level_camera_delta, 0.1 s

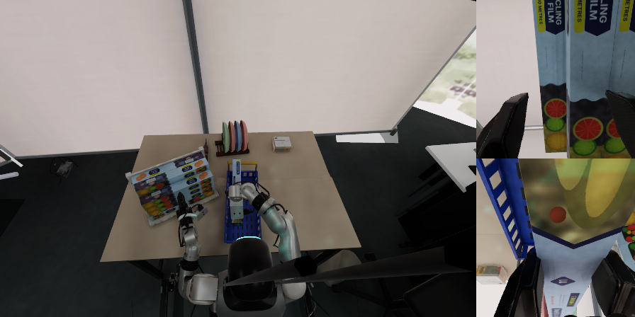R 7 814 425, 3 93 36, -100 3 -1, 33. L -228 820 424, -34 3 94, -1 100 -4, 61. Camera 1020, 1 79 62, 100 -2 0

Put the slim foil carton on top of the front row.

R488471486500486502489 L519489481502523499501
